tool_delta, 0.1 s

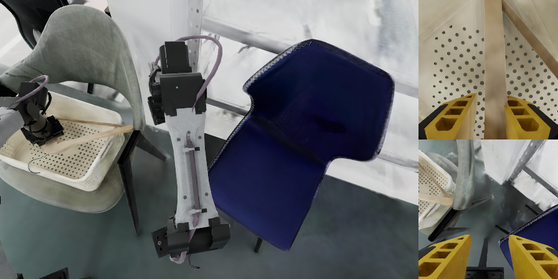R -47 542 347, -18 89 41, 92 2 38, 43. L -460 803 378, -14 98 14, 79 2 62, 24. Camera 851, 10 89 44, 99 -11 0

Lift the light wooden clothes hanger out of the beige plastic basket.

R497455488522505511499 L498501449499502500476
